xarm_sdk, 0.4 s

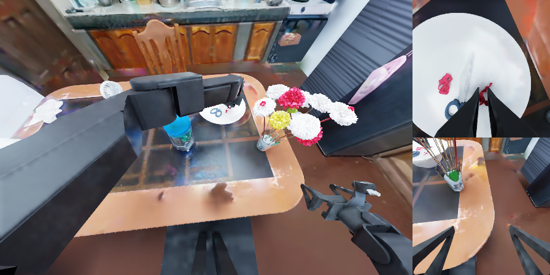R 270 -363 101, 79 0 -62, 0 -100 0, 99. L 672 -93 86, 28 -9 -95, -40 -92 -3, 15. Base. Camera 216 27 533, 50 0 -87, 1 -100 0
right.set_servo_cartesian([270.4, -362.7, 101.0, 179.7, -51.9, 0.2])
right.set_gripper_position(844)
left.set_servo_cartesian([672.5, -92.9, 86.5, -178.3, -17.3, -24.0])
left.set_gripper_position(125)
base.move(0.0, 0.0, 0.0)

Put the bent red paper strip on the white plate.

right.set_servo_cartesian([270.3, -362.9, 100.8, 179.7, -51.9, 0.2])
left.set_servo_cartesian([674.5, -93.6, 81.7, -178.3, -17.3, -23.6])
left.set_gripper_position(0)
